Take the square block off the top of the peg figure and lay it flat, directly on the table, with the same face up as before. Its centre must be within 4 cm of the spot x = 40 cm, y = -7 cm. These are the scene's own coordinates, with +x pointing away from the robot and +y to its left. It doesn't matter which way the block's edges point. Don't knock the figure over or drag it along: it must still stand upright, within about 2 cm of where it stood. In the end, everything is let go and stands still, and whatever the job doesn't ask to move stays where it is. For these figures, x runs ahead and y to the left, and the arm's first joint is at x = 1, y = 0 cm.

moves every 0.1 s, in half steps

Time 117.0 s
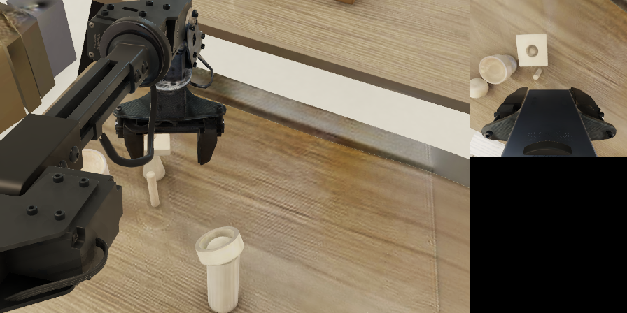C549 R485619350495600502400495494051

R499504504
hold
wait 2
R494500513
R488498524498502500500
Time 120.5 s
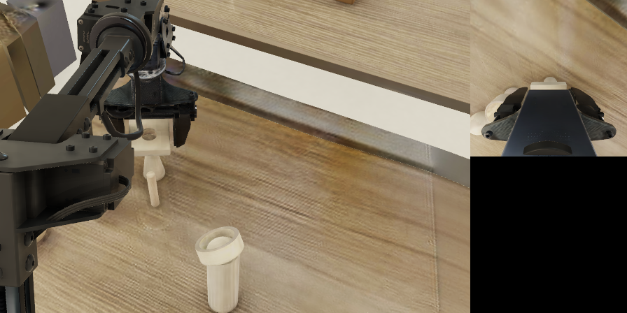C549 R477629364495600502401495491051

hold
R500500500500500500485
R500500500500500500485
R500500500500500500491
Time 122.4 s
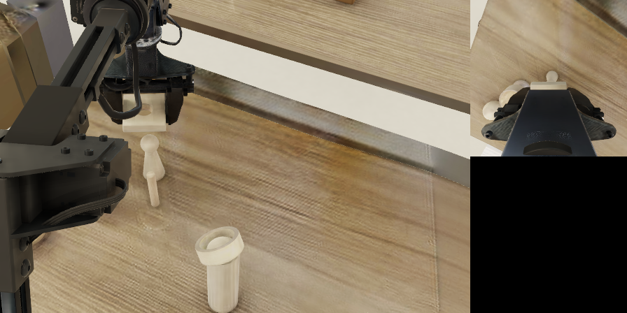C549 R477619364494600500401494491043

R502490500502500498490
R502490500502500500504
R502488500
R502488500
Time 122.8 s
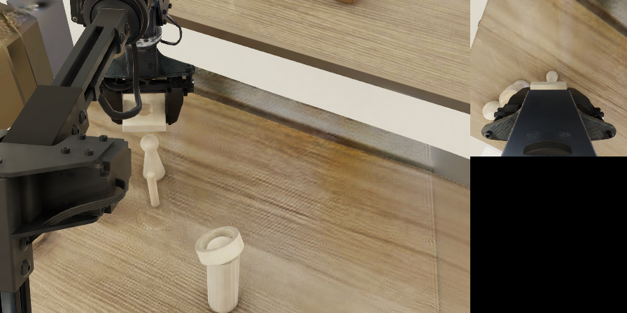C549 R477619364494600500401494491043

R500490500502502498490
R500490500
R502488500502500498504
R502490500
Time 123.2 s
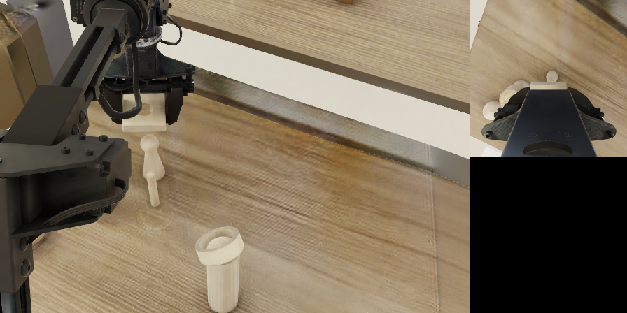C549 R477619364494600500401494492043

R502488500
R526496490502502498500
R550500482502504498500
R561498474503508496500
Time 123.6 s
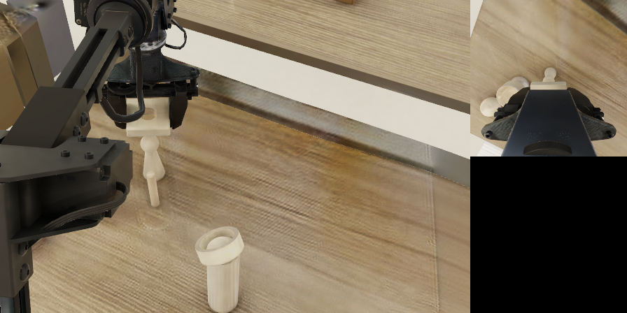C549 R479620362494600499401494492043

R576498470503512494500
R565496474501510494500
R563496476503510496500
R570502471503510496500
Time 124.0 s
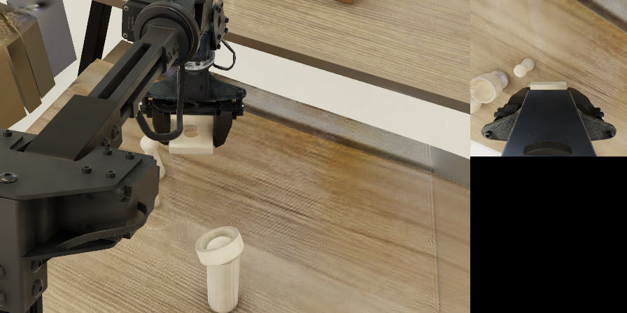C549 R489621358494600500400494497043

R562502472501510496500
R564502470501510496490
R570506469503512496490
R553502476503510496504
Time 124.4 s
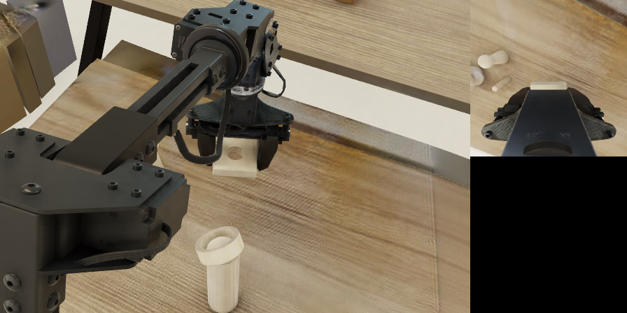C549 R500624353495600500400495503043

R553512476499510496500
R555524473496510497500
R540518478496506499500
R544514477498510498500
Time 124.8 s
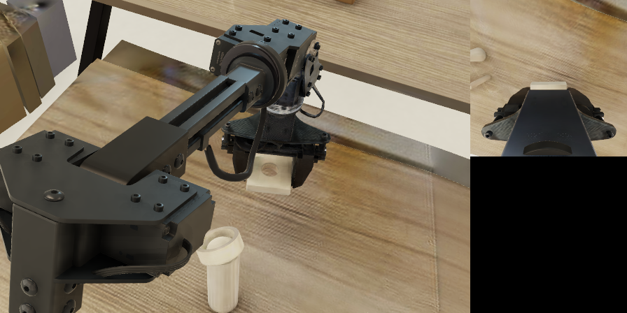C549 R510626349495600501401495510043

R551520474499512496490
R553522472499512496504
R551524472496512497500
R545524475496516497490
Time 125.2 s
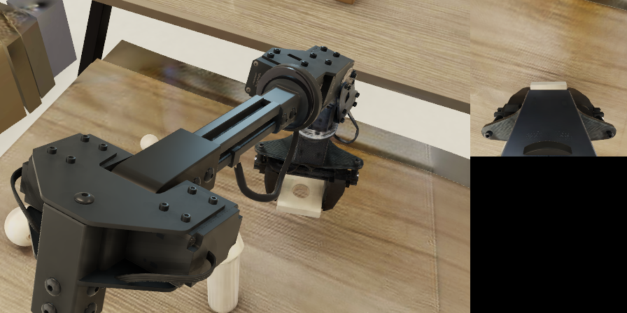C549 R518630345496600500402496518043

R540524478498518498490
R536522482498516498504
R532524481498514498500
R527522484498514498500
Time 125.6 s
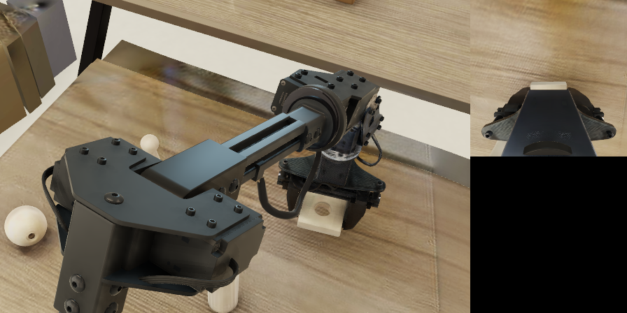C549 R523634343497600501404497526043

R525520484497514495500
R520520487496512497490
R516520489498512498490
R516518490498514498504
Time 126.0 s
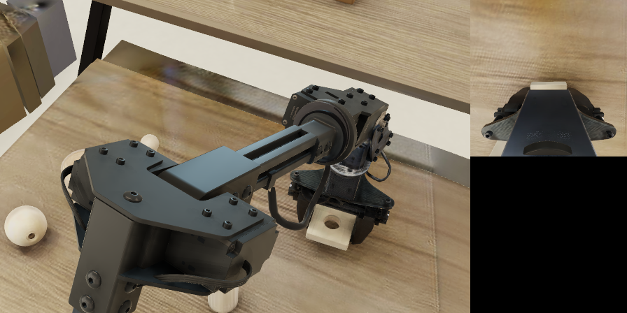C549 R526638341498600500407498536043

R512516490498514498500
R512514492498512498500
R510512491496510497500
R509510493499508496490
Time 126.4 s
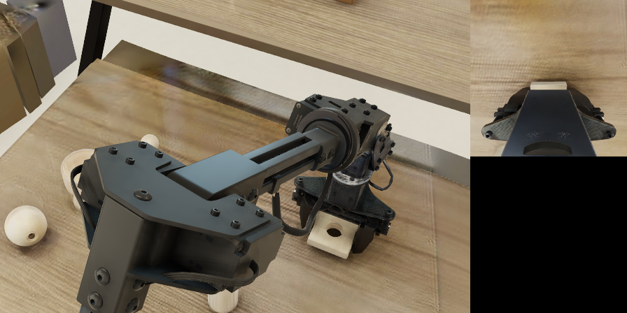C549 R527641341499600500410499543043

R509506495499506496490
R507506493498506498504
R507508495
R504504499
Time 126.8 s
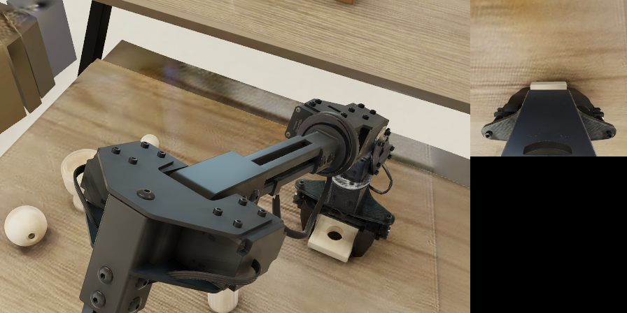C549 R527642341499600500411500545043

R503502496
R505500497
R505500497498500500490
R505500497498500500504
R505500497
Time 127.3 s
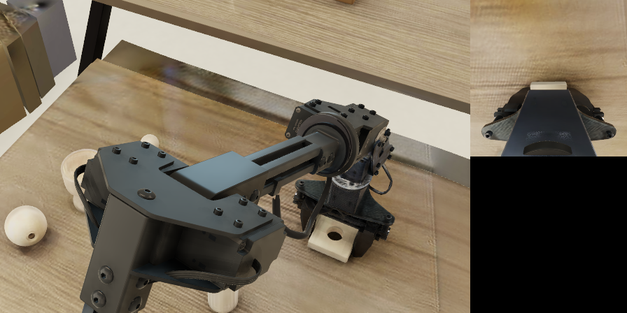C549 R527642341499600500411500546043

R505500497
R505502497498500500490
R505500497
R505500497498500500504
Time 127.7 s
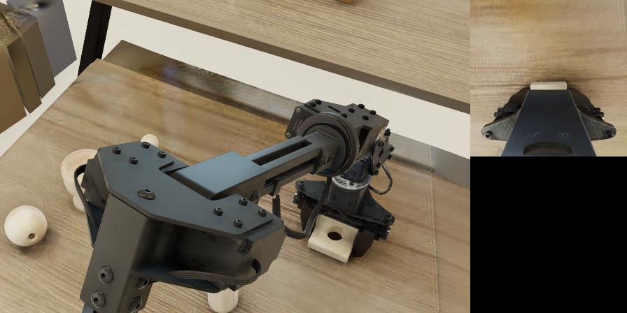C549 R527642341499600500411500546043

R505502497
R505502497
R505502497
R505504497
R505502497500502498490
R505502497498502500514
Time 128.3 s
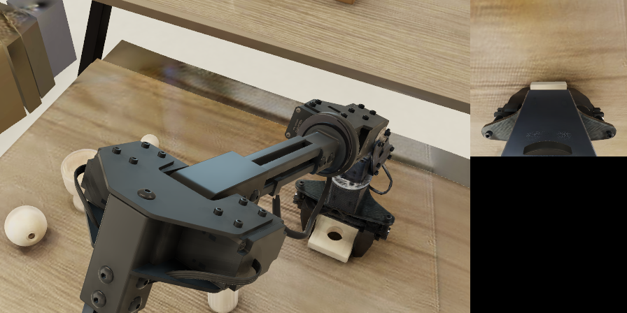C549 R527642341499600500411500546043

R503502494498500500509
R505498497500500498507
R505496497
R505480497
R505464497
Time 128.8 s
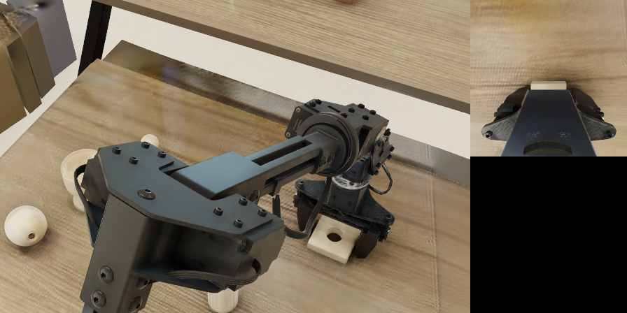C549 R527642340499600499411499546051

R505448497
R504434499
R510434500
R510444500
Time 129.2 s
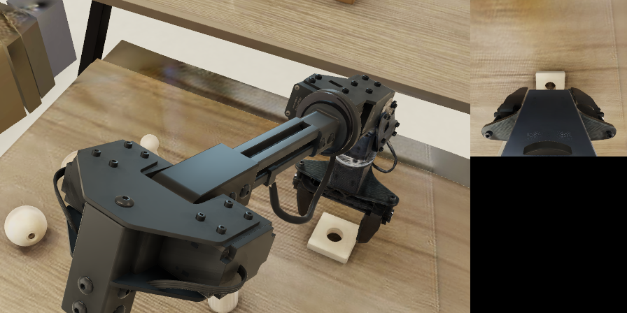C549 R526633340498600498411499545051

R508460499
R509470497
R509480497
R509486497
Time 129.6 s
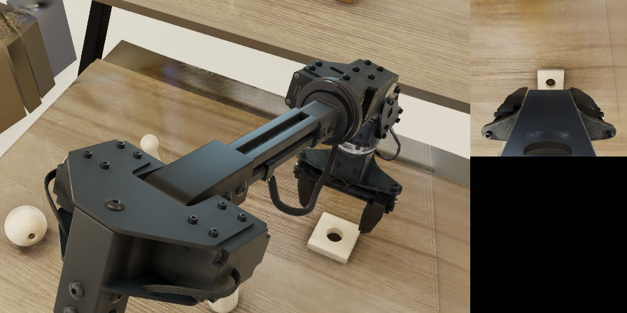C549 R526630340498600498411499545051

R507488497
R507488497
R509488497
R507488495
R507486497
R509488497
R509490495
R507490495
R507490495
R509490495
R509488497
R507490497
R507490495
R507490495
R507490495
R507488495
R509490497
R509490497
R507492497
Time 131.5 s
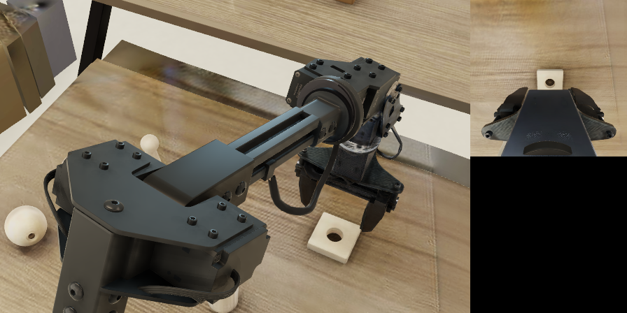C549 R526629340498600499411499545051

R505492497
R507492497
R505494497
R505492497
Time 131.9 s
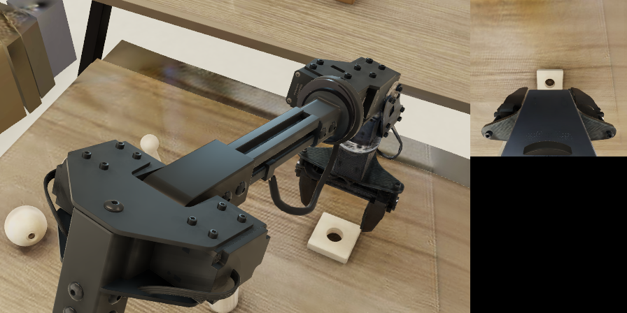C549 R526629340498600499411499545051

done
